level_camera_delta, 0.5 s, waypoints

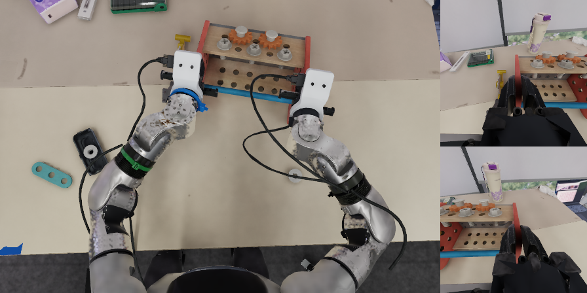R 185 674 327, 16 38 91, 98 0 -17, 11. L -42 672 366, 14 37 92, 99 1 -16, 11. Camera 847, 1 97 26, 100 -1 0

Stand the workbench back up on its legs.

R503510521501500500489 L505510520501501500489
